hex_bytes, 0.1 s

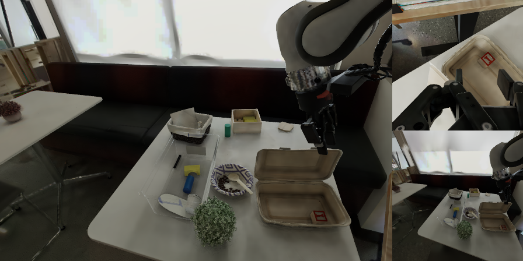R 315 360 420, 31 90 -32, -75 2 -66, 49. Camera 589, -4 56 83, 100 8 0

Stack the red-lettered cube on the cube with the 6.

81A86C8CB80B7AD981701
